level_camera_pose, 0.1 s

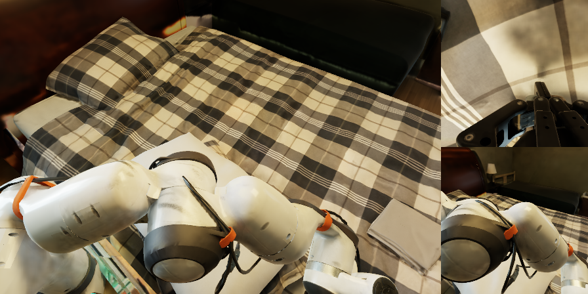R 284 923 179, -13 97 21, -86 -1 -52, 0. Camera 1230, 0 77 64, 100 0 0
R571731295487597521414499448000

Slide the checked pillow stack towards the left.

R568731299487597521414499448000
